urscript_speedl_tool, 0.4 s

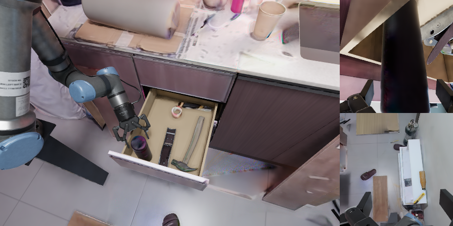R -490 -113 -397, 44 88 -15, -31 0 -95, 88. L -162 724 273, 35 61 -71, 90 0 44, 81. Camera 898, -4 87 49, 100 5 0

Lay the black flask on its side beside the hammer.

speedl(in_tool([0.000, 0.000, 0.000, 0.00, 0.00, 0.00]), a=5) # right
rq_move(0) # right
speedl(in_tool([0.002, 0.000, 0.032, 0.00, 0.00, 0.00]), a=5) # left
rq_move(18) # left
